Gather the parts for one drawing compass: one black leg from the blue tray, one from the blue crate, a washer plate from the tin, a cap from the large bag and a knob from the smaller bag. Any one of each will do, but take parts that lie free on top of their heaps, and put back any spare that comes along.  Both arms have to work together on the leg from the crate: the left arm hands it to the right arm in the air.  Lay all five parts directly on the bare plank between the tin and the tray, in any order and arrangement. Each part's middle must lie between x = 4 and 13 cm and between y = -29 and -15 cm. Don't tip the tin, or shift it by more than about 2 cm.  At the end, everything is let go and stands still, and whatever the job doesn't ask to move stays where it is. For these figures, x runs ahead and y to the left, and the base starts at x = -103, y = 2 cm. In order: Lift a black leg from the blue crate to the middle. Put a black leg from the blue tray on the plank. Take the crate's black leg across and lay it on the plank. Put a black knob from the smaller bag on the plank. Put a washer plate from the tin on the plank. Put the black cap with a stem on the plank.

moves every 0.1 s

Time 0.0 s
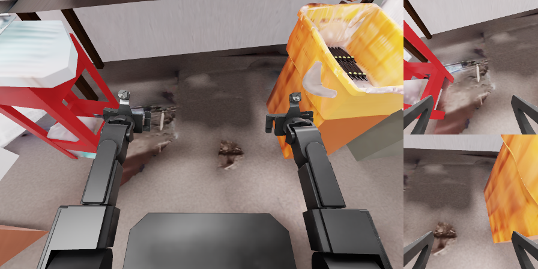C560 R578633351507557582599487501099e585606234 L442632353491554583599516500099e437606235

R500487497500500500492 L500487498500500500493 B500500502
R500475495500500500492 L501475496500500500493
R499457493499495498483 L502455496500505501483
R500451489496490497488 L502447494497509502487
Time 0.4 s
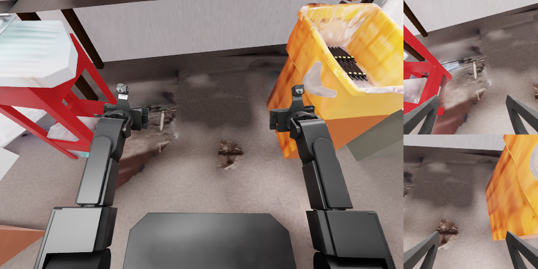C560 R576623348503561579599487506081e587606234 L444624350495560580599515495082e434605236

R506442489496487494480 L495438494497512506480
R506438490495485493486 L496433496496514506487
R509433495496484493479 L493428499496515506479
R514429500498484492487 L491429500497515506486
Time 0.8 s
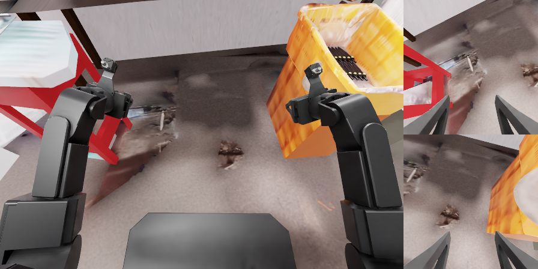C560 R576606342492571570595483528057e600601237 L444606346507570572595518474058e422600240

R520432501497485492480 L485433498496514507479
R522437500496485492486 L484437496495514507487
R526438501496485492479e559445529 L480438497495514508480
R528440500495485492487e562434525 L479440497495514507487e445440525
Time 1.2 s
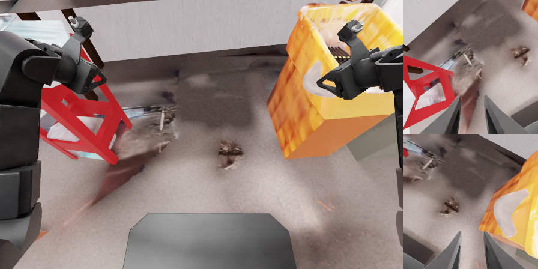C560 R582582341480577561584481551028e619586249 L439582344517578560585520451029e407587252

R533445499493485488487 L477443498494513507487e433416518
R530448501493486491494 L471450495491513511494
R532452502492486491500e547407510 L469453496490513510500
R539451501492487490500e539402505 L471454498490512508500e465404505
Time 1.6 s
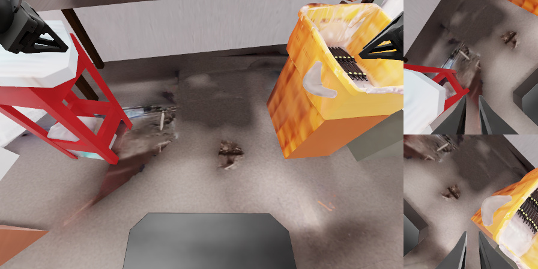C560 R591561338475585547564479574015e641553256 L432559341524585547569520430016e383552258

R541450502491489490500 L469456498489511508500e475403502
R539452502491489492500 L463454497489510509500
R537454503492489493500 L464456500490509507500
R540456502492491492500 L468460500491508506500
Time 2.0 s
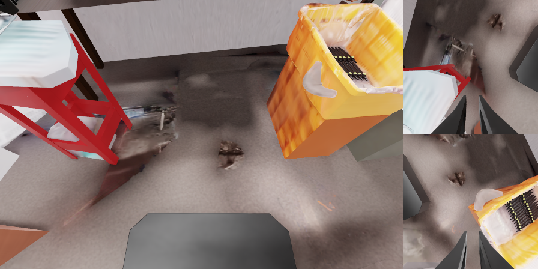C560 R602539337475592529540482590015e647515258 L424538338524593528547514413016e377513259

R535463502493493493500 L470468499491506506500
R532466501493495494500e486431502 L471470498492505505500e514433499
R524478503496500496500 L479482501496501504500
R512492505499502498500 L488495505498497503500
